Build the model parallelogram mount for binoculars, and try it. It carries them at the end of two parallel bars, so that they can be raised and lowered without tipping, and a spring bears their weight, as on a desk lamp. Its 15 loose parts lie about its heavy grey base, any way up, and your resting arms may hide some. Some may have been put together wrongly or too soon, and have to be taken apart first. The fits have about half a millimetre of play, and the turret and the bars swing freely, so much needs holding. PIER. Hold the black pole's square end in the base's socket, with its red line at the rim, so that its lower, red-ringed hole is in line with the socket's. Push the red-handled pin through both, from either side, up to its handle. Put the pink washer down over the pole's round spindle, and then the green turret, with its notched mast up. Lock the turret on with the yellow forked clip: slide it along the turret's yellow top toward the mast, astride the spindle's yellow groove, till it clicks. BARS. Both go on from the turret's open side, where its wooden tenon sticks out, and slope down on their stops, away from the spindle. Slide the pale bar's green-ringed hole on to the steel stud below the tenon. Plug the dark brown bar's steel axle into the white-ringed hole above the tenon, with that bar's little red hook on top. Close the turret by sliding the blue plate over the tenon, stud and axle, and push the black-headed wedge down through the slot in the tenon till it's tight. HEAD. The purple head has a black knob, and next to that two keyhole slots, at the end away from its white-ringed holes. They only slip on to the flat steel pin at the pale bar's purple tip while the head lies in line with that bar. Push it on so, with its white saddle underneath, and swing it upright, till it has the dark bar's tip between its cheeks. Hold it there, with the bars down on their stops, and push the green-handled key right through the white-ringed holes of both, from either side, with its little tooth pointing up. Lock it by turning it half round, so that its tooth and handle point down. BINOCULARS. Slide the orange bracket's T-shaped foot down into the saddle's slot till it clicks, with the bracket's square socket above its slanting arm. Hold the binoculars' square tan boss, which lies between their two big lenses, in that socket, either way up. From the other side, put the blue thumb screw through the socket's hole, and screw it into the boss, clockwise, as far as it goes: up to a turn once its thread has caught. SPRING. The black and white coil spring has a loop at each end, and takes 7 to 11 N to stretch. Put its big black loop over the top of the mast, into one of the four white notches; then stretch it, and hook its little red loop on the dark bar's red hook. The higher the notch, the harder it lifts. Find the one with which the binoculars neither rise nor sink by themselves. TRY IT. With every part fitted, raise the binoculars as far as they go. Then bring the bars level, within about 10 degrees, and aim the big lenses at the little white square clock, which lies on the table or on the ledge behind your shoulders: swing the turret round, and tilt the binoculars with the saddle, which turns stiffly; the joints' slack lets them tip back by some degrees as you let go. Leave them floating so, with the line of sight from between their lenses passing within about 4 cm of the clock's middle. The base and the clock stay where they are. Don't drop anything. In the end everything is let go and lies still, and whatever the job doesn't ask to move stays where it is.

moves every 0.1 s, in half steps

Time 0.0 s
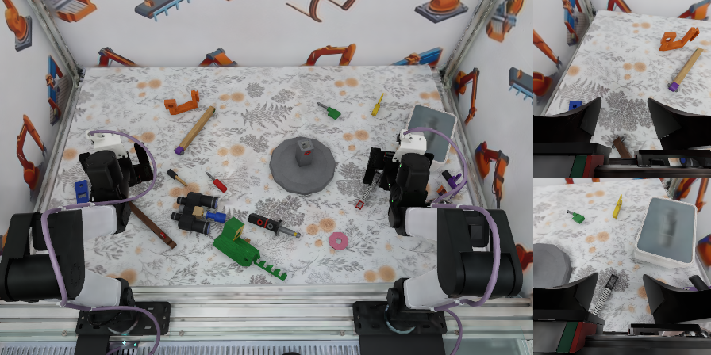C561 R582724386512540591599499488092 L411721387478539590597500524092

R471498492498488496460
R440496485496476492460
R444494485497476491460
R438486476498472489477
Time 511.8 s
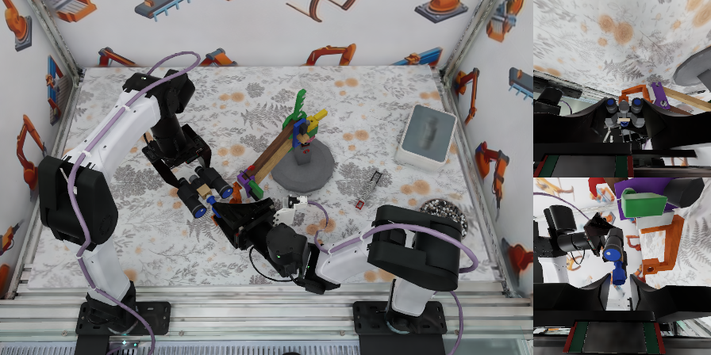C561 R475699343437509577496599485039 L460703363509599494579497561065

hold
hold
R500496500500500503461
R500494500500500503461
R501496498500500500476
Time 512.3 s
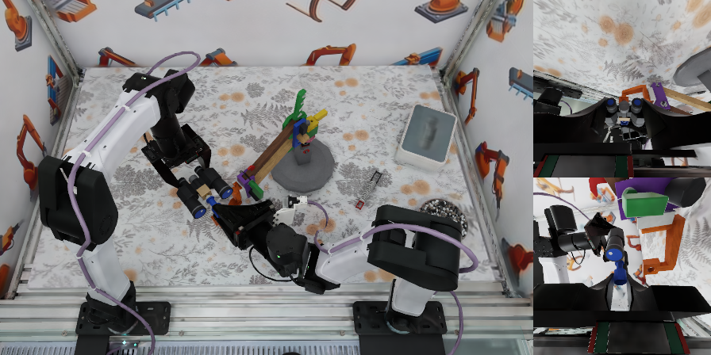C561 R475699343437509577496599485024 L460703363509599494579497561065

R501496498500500500476
R501496498500500500476
R502496501
R502496501
R502496501
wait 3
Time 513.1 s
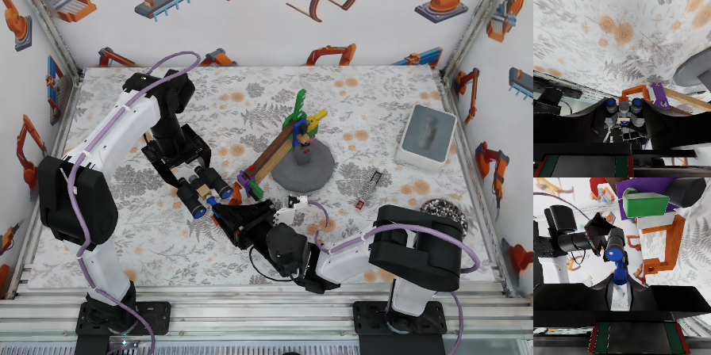C561 R475698343437509577496599485024 L460703363509599494579497561065

hold
hold
R501504498508498489490
R501508498517496475490
R501508498521496470490
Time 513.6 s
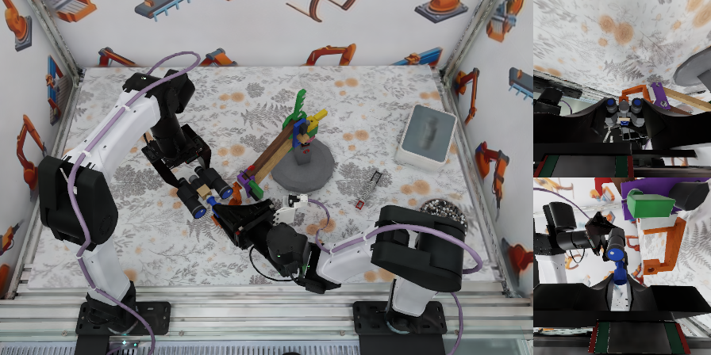C561 R475698343437509577501599489024 L460703363509599494579497561065

R500510500522496469490
R502514501524498466490
R502516501527496461490
R502516501531496456490
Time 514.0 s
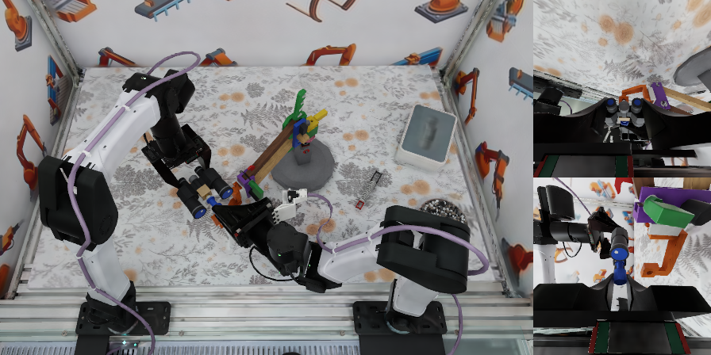C561 R475698343437509577512599499024 L460703363509599494579497561065

R502516501530496453490
R502516501532496451490
R502516501532496451490
R503514500533496452490
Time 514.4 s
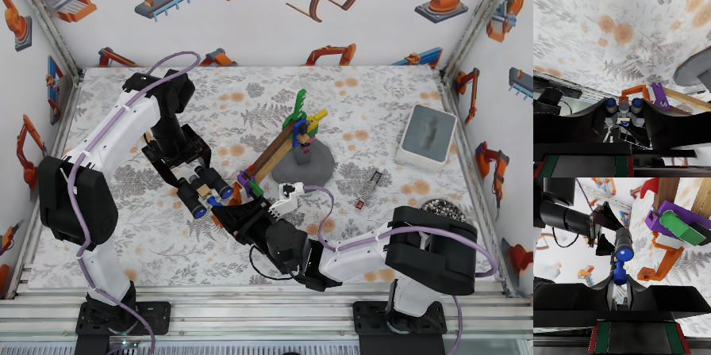C561 R476698343438510578531594513024 L460703363509599494579497561065

R504514501533496452490
R503512502533496452490
R503512502533498452490
R503512502533498452490
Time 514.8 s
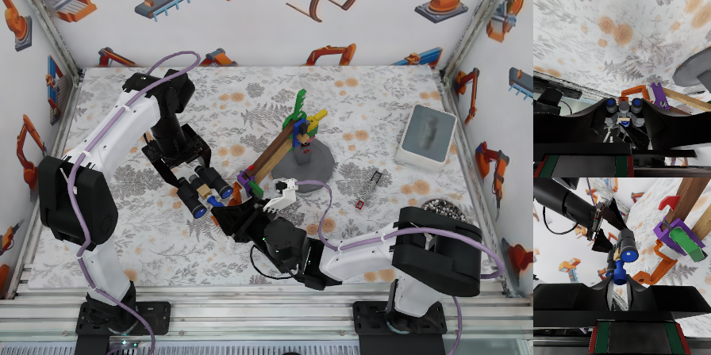C561 R476698344437510577550581530024 L460703363509599494579497562065

R504510501533498452490
R504510501533498452490
R504510501535498454490
R504508501535498454490
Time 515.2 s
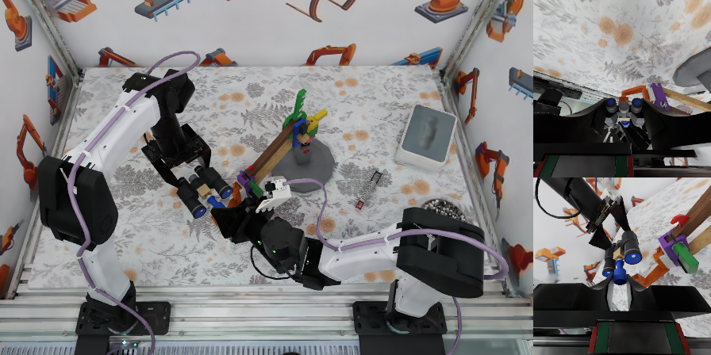C561 R476698344437510577563565543024 L460703363509599494579497562065

R504508501535498454490
R504506501535498454490
R504506501534498455490
R503506502534498455490
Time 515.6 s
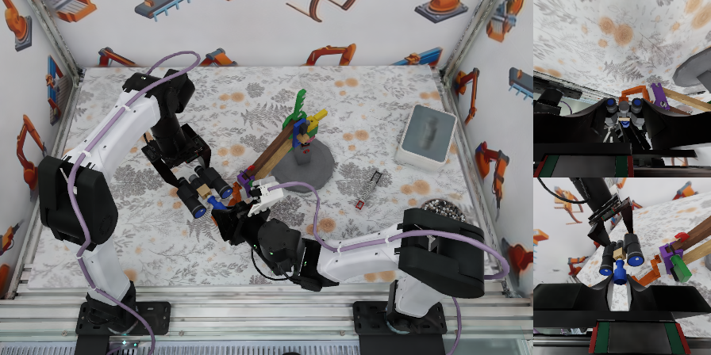C561 R476698344438509578573543553024 L460703363509599494579497562065

R503504502534500455490
R503504502534500455490
R503504502534500455490
R503504502534500455490
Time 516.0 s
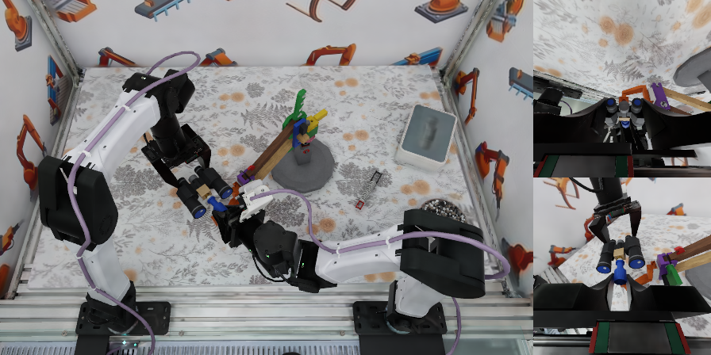C561 R476698343437510577577523559024 L459703363508599494579497562065

R502504504534500455490
R497504500528500463490
R494504498521500473490
R494506498514500483490
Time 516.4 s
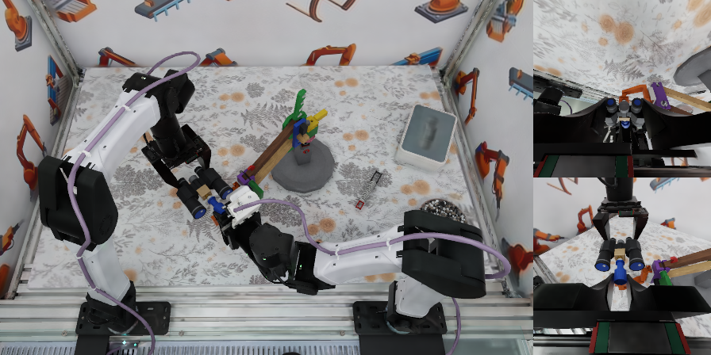C561 R477698343437510577578499563024 L460703362509599493579497562065

R493506500510502490490
R492506501506502495490
R492506501
R492506501
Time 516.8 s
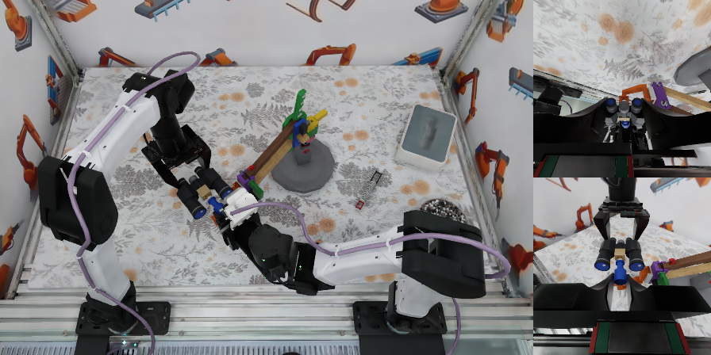C561 R477697343438510577578496563024 L460703362509599493579497562065

R492506501
R494506501
R497504500
R497504500
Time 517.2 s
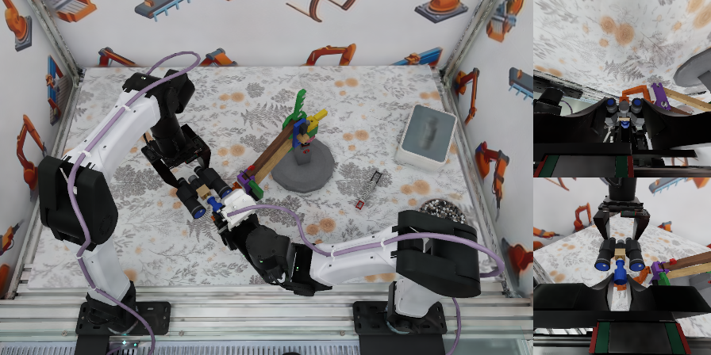C561 R476698343439510578578494562024 L459703363508599494579497562065

hold
hold
hold
hold
R502500501508498489490
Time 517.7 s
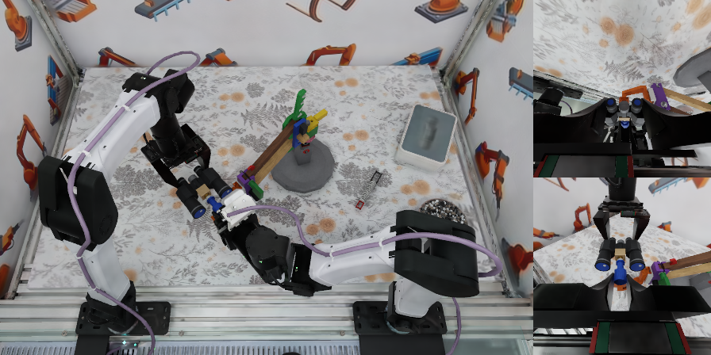C561 R476698343439509579578494562024 L459703363508600494579497562065

R503500502518498478490
R503500502522498472490
R503500502522498472490
R503500502525500468490
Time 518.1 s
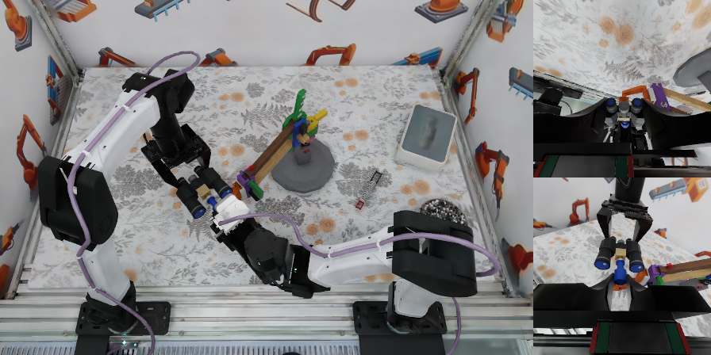C561 R476698343438509578576482562024 L459703363508599494579497562065

R505498503530500465490
R505498503532500461490
R505498503533498460490
R505496503533498460490
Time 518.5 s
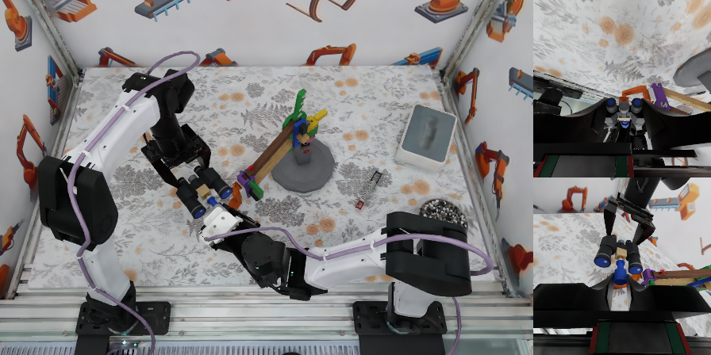C561 R476698343438508578569458559024 L459703363508599494579497562065

R503496502534498458490
R503496502534498458490
R502496501534498458490
R502496501534498458490
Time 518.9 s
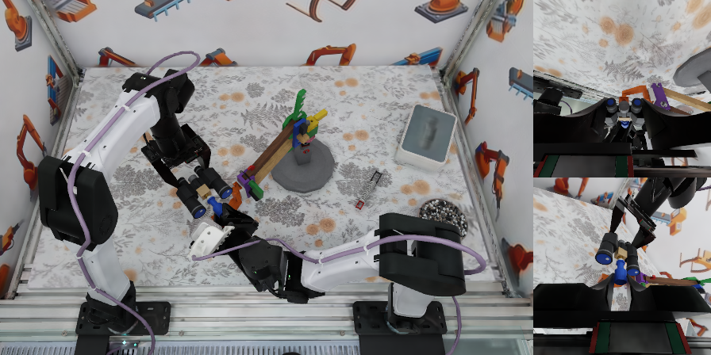C561 R476698343438508578557436551024 L459703363508599494579497562065

R502494501533498460490
R502494501533498460490
R500494500533498460490
R499494502533498460490
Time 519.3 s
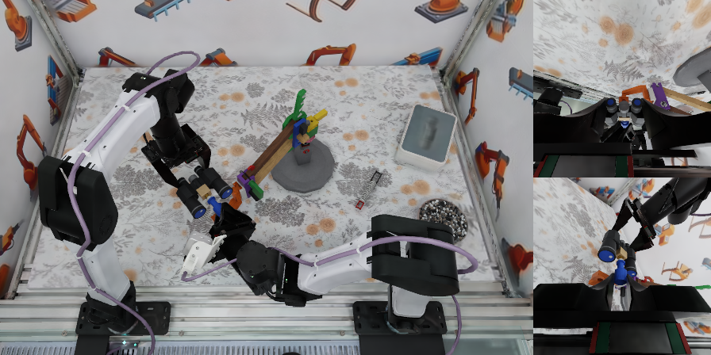C561 R476698343438507578542419541024 L459703363509599494579497562065

R499494502533498460490
R499494502533496460490
R497494500533496460490
R498494499533496460490
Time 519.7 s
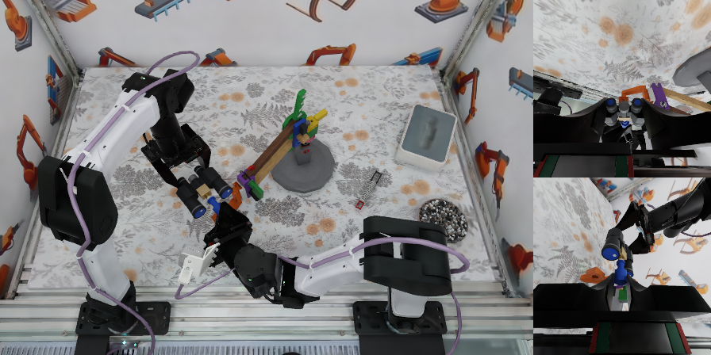C561 R476697343438507578523407527024 L459703363509599494579497562065

R498494499535496461490
R498494499535496461490
R498494499535496461490
R500494497535496461490
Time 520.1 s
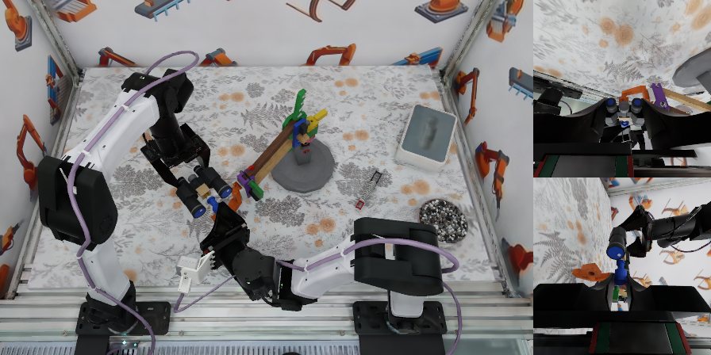C561 R476697343439507579503401512024 L459703363509599494578497562065

R500494497535494461490
R500494497535494461490
R501496496535494461490
R501496496535492461490 L502500497
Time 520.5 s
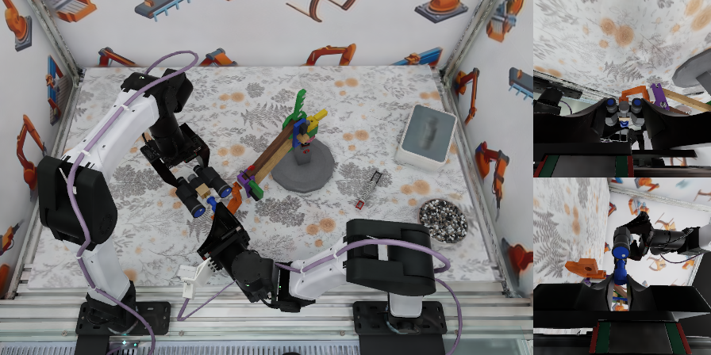C561 R476697343439507579483402496024 L459703363509599494578497562065

R501496496535492461490 L502500497
R502502497527492468490
R504508498520494475490
R504508498511494484490
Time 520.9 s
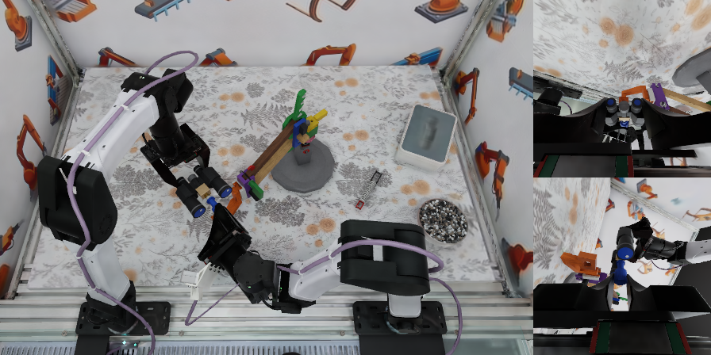C561 R476697343439507579468407483024 L459703363509599494578497562065

R506508495507494490490
R507506493503496492490
R509506491502496494490
R510506490501496496490
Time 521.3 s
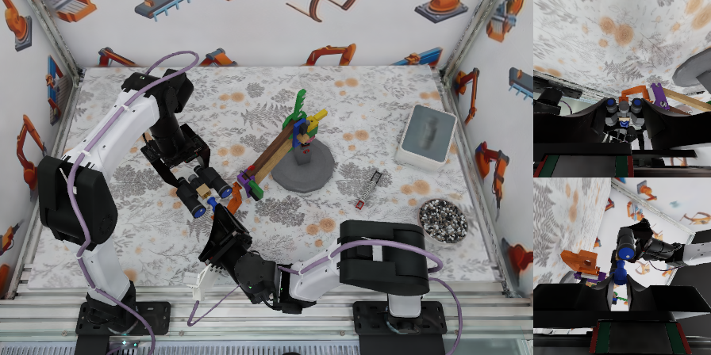C561 R476697343439507579466408481024 L459703363509599494578497562065

R509508491
R509508491
R507506493
R507506493
R507506493
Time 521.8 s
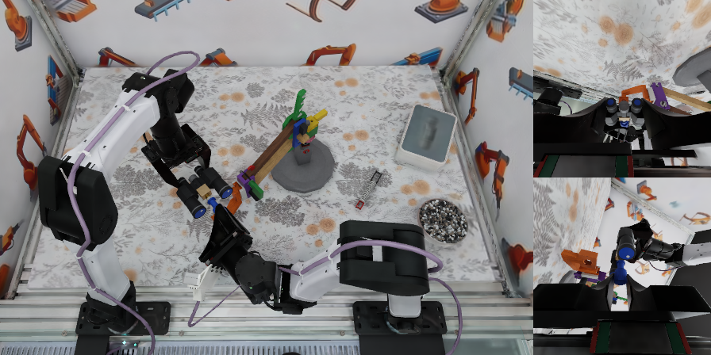C561 R476697343439506579466408481024 L460703363509599494579497562065

R507506493
R507506493
R503506495 L496502502
R502506497 L495502504
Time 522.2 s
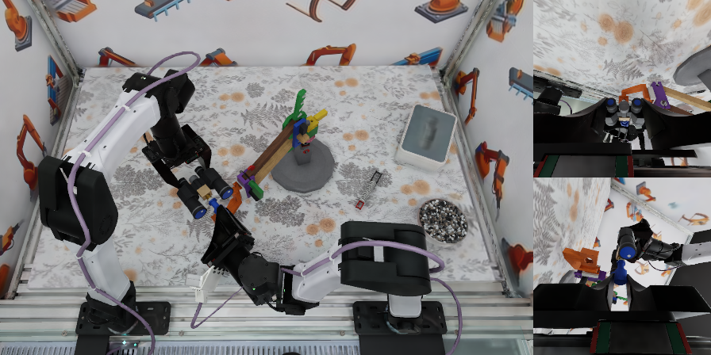C561 R477697342438506578466408480023 L460703362509599493579497562065

R501506498 L495502504
R501506498 L495502504
R501506498 L496502502
R500506500 L498502503
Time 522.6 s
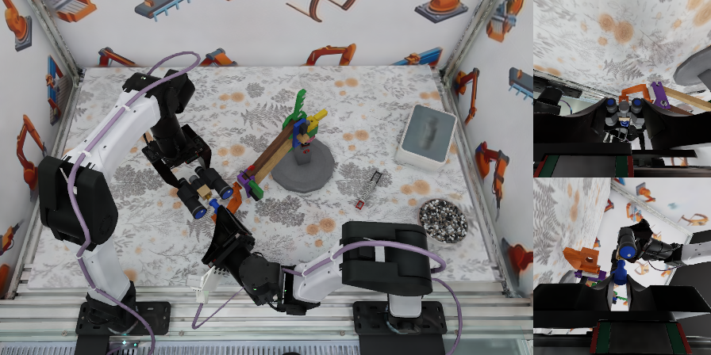C561 R477697342438506578466408480023 L460703362509599493579497562065

R500506500
R500504500
R500506500
R500504500
R500504500
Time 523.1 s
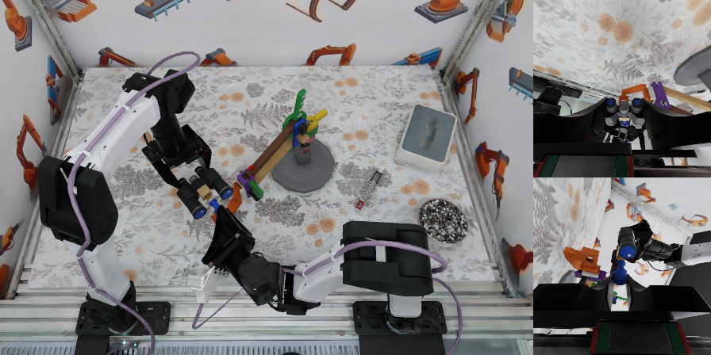C561 R477697342437507578465408480023 L460703362509599493579497562065

R500504500
R500504500
R500504500
R504504498
R505504496
R507502493
R510502492
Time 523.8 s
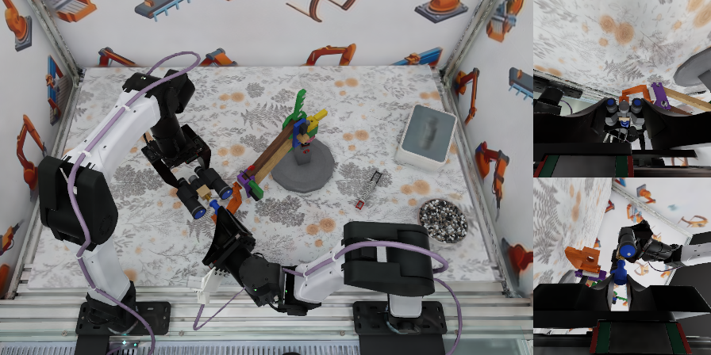C561 R477697341437507577465408480023 L460703363509599494579497561065

R509502491
R509500491
R506484499500504510490
R504472505501504516490
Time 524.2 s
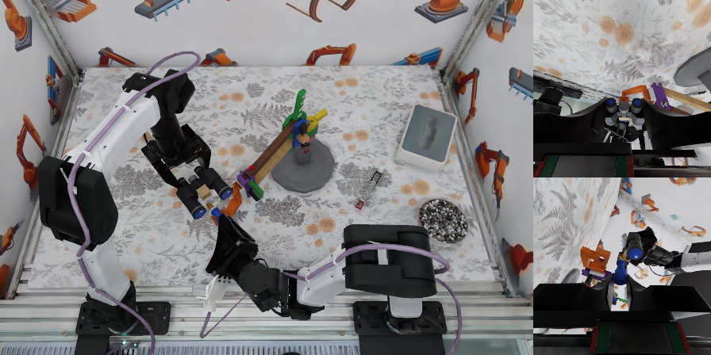C561 R478702339436513576458411480023 L459703363508599494579497561065

R504468508502504518490
R504468508502504518490
R504466508502506518490
R501464508502506518490
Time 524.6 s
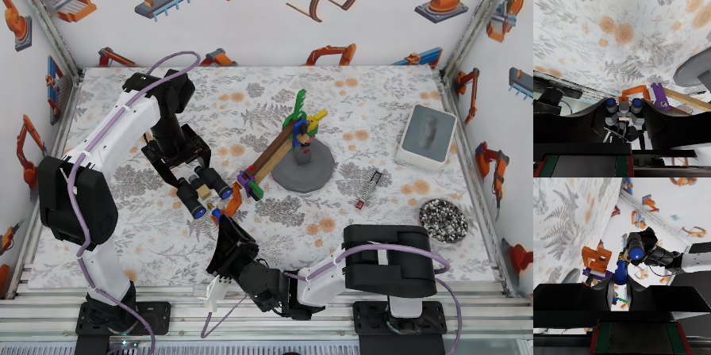C561 R478702339436513576458411480023 L459703363508599494579497561065

R501464508502504518490
R501466508502504518490
R501468506502504518490
R500472503502504514490
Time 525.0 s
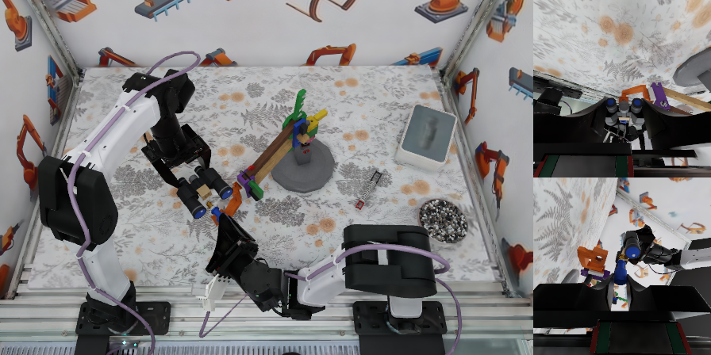C561 R478701339436511576461410480023 L460703363509599494579497561065

R500478503500504510490
R500486503
R499490502
R497494500
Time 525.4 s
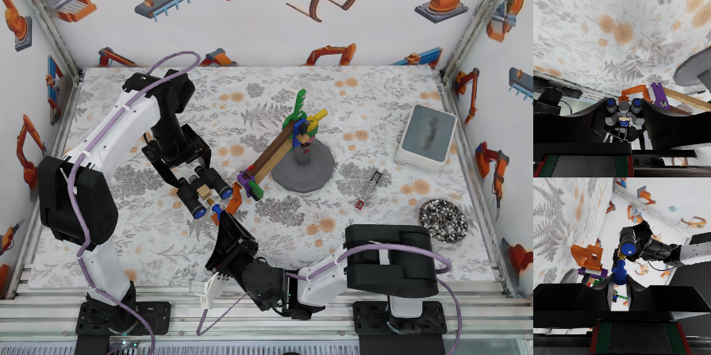C561 R479698339437508577465409480023 L460703363509599494579497561065

R497498500
hold
hold
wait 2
R511504491495502507490
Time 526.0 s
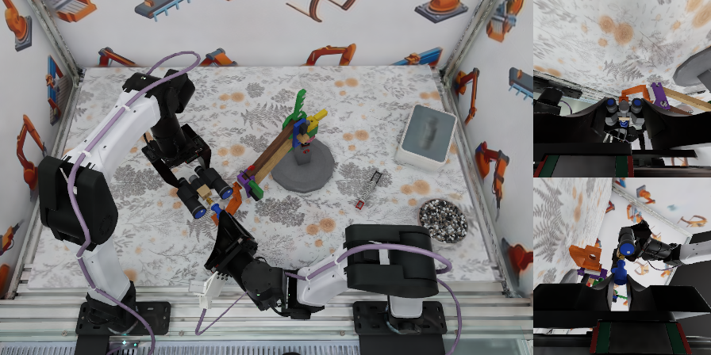C561 R478698339437507577466408481023 L460703363509599494579497561065

R523506482489506516490
R528510478486506520490 L500512503
R529516472486504517490 L503524507502498497490
R529528476488502514490 L503530507
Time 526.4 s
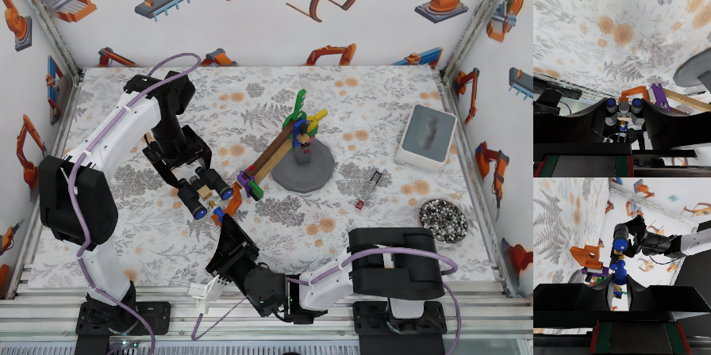C561 R480697336438505578475404487023 L460705363509599494579497562065

R529536479488502511490 L502530504
R526540484489502509490 L503522507
R523546484490502508490 L503522507502498497490
R521550488491500506490 L502520504
